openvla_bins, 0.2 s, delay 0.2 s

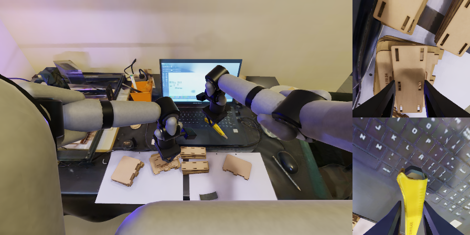R 162 24 759, 1 67 74, 83 -42 36, 25. L -33 149 657, 1 71 70, 44 63 -64, 33. Base. Camera 628, 0 -70 -72

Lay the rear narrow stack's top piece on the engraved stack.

122 114 133 134 129 126 42 126 129 129 129 130 129 84 128 128 128
